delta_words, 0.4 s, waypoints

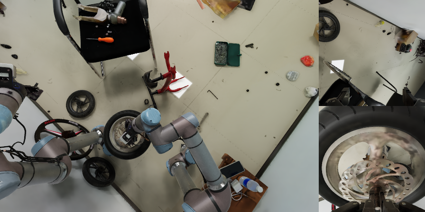R -224 846 25, -56 80 -21, 33 -1 -94, 10. L -577 531 234, -45 62 65, -61 -74 28, 88. Camera 1334, -4 98 21, 100 4 0

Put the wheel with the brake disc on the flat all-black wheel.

R left 96 down 2 away 120 tipaway 7 cw 2 tipright 3 close 10 L left 1 near 1 tipaway 0
